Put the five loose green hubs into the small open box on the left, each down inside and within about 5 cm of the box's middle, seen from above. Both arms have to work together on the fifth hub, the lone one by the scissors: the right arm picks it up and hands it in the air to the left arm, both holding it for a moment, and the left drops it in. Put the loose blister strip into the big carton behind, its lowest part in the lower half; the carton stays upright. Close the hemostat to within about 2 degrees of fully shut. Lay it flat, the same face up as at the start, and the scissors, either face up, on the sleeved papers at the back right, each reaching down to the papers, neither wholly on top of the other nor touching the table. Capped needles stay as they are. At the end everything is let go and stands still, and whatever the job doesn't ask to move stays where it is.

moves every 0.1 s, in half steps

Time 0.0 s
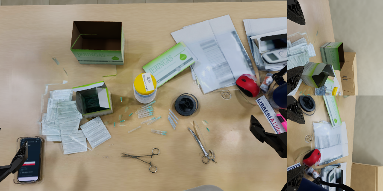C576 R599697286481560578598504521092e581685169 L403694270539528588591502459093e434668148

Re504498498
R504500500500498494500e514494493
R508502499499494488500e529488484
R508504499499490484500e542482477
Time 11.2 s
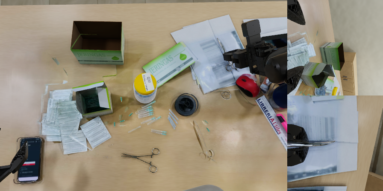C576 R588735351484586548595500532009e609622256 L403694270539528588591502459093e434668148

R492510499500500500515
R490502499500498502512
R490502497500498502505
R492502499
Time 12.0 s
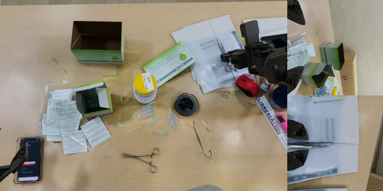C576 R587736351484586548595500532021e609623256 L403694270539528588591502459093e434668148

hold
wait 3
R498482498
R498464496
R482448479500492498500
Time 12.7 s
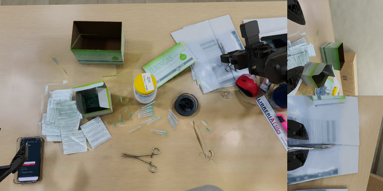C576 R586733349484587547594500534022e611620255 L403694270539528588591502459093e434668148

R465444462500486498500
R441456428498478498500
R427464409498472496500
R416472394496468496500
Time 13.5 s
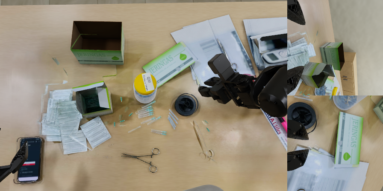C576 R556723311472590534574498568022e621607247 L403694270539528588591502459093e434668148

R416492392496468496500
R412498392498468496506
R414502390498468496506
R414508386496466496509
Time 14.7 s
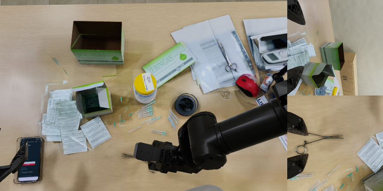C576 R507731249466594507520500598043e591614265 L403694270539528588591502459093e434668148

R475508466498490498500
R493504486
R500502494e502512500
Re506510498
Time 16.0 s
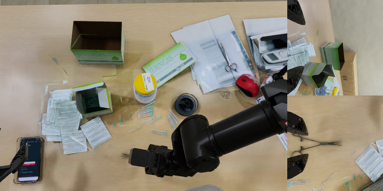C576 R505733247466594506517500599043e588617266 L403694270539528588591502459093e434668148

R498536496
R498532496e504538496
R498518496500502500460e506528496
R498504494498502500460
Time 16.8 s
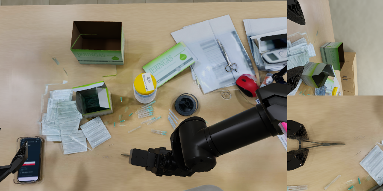C576 R505739247467594506518500598021e588623265 L403694270539528588591502459093e434668148

hold
hold
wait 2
R500482502
R502464504
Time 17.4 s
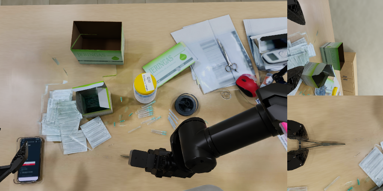C576 R505737246466594505518501598021e589622265 L403694270539528588591502459093e434668148

R520450531502510500490
R538446555502520500490
R565456588502532500490
R580464605502540500490
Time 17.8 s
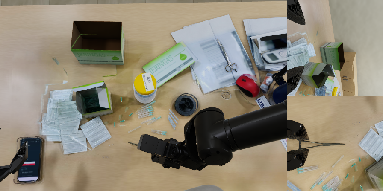C576 R511728254467594509530501595021e598615262 L403694270539528588591502459093e434668148

R593472616502546498490
R593474620502546500490
R595478621502546500490
R597480619502548498490
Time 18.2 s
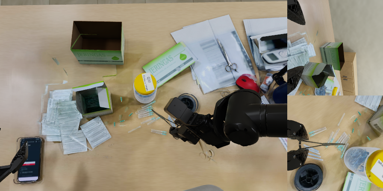C576 R532723279473594520562501579021e614610253 L403694270539528588591502459093e434668148

R597482619502546498490
R595486619502544498490
R597492621502542500490
R595496619502540500490
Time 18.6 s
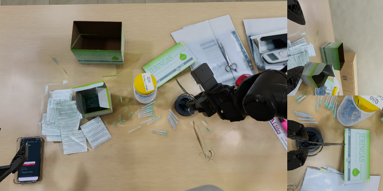C576 R550721302480594528583501556021e618608250 L403694270539528588591502459093e434668148

R597508619502536498490
R593520618502532498490
R581538600500526498490
R572548585498522498490
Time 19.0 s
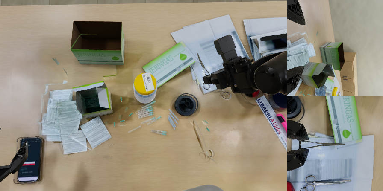C576 R566725325486594532592500538021e615611252 L403694270539528588591502459093e434668148

R552552556498514498490
R537552537500510498490
R519548515
R508538501
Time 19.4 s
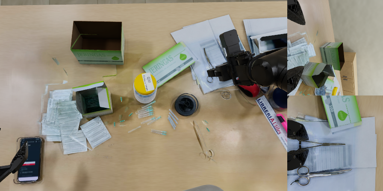C576 R572734332489594533594500533021e610616256 L403694270539528588591502459093e434668148

R504522496498500500516
R502510498498500500516
R504502500500500498514
R502504498500500498506
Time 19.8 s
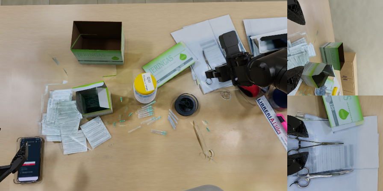C576 R572736332489594533595500533034e609618256 L403694270539528588591502459093e434668148

R502504496
R502502498
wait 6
R500484498
R500466496
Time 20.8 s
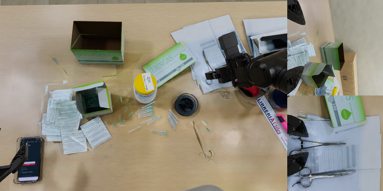C576 R573735330490594532594499533035e611617255 L403694270539528588591502459093e434668148

R496452476500496500500
R491448455500492500500
R486462413496486500500
R484472389496482498500
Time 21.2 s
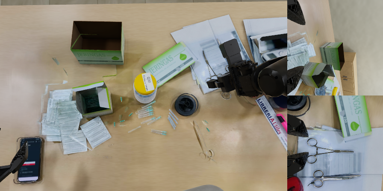C576 R571728317488595529592499539035e618612249 L403694270539528588591502459093e434668148

R485484371496482498500
R480490367496482500500
R480500367496482500493
R482508369496484498493
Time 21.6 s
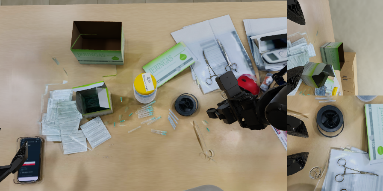C576 R568729290487596524586499550032e628611238 L403694270539528588591502459093e434668148

R484514387496488498487
R485516407498490500491
R490516439498494500491
R495514456496496500495
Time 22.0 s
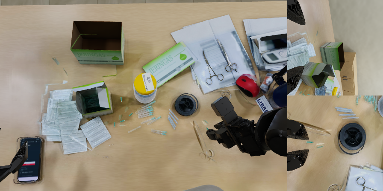C576 R566732273486597521583500556021e633613233 L403694270539528588591502459093e434668148

R497504484
R498500494
hold
hold
R496516502502504502500
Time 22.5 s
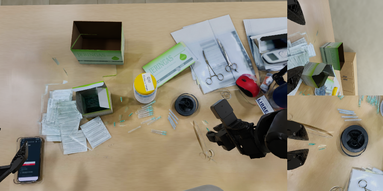C576 R566732272486597521583500556019e633613232 L403694270539528588591502459093e434668148

R494532504502508502500
R498538500
R500532500
R500518500498500498481
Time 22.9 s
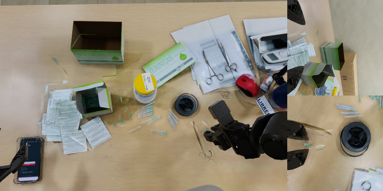C576 R565738273486596523585500553019e631617234 L403694270539528588591502459093e434668148

R500506500498500500481
R500500502500500500488
hold
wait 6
R498480500
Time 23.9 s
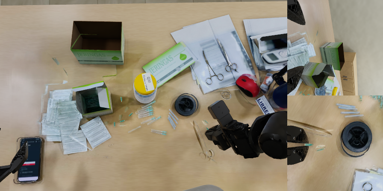C576 R565738272486597521585500553004e631616235 L403694270539528588591502459093e434668148

R498462500
R468436504507486510497
R442420506513474517497
R406418501520460527497
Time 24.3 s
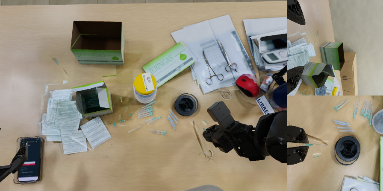C576 R557727271475594524576504564004e634613231 L403694270539528588591502459093e434668148

R381420497522450532497
R371424489523446534497
R371424493525446534497
R375428491522450532497
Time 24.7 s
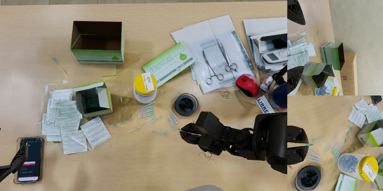C576 R531712270445580523545506589004e634612230 L403694270539528588591502459093e434668148

R377430487520450533497
R395444484516456527497
R415456488514466521497
R441470492509478513497
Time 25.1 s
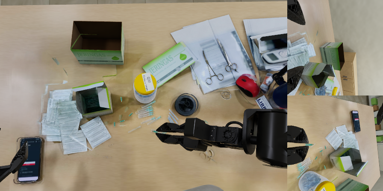C576 R511700268426566513518501598004e630612236 L403694270539528588591502459093e434668148

R463482493505486508497
R484492497502494504497
R494498498
hold
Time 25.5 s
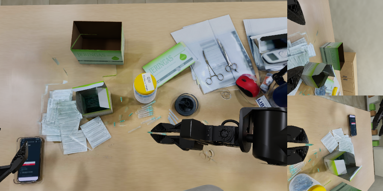C576 R508699267424564511514500599004e629612238 L403694270539528588591502459093e433668148

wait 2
L500498502e496500500
L503490512500504502500e484496503
L510480523502510506500e466492506
L519470535503514510500e449486510
L527464542503518510500e437478515
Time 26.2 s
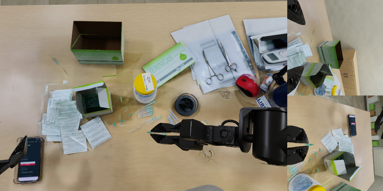C576 R508699267424564511514500599004e629612238 L404690275542528586589505455093e428666149

L538458549503524512500e423472522
L548456555503528514500e412466530
L564456557501530514500e407458539
L580458556501534514500e403452547
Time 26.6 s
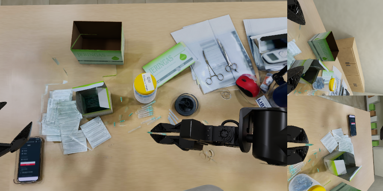C576 R508699267424564511514500599004e629612238 L415680287556531577577515438093e409659156

L596462553499536514500e404444559
L608470546497538514500e407438569
L621478535495542514500e412432581
L630490523495542514500e420428590
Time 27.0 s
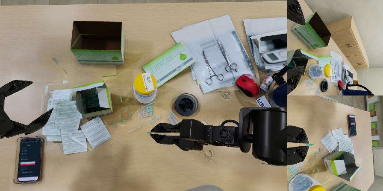C576 R508699267424564511514500599004e629612238 L436674296571538560557520420093e392646171

L635500508493542515500e431424597
L640510492489542513500e443424604
L639518480487540513500e456424611
L634528466487540513500e470426612
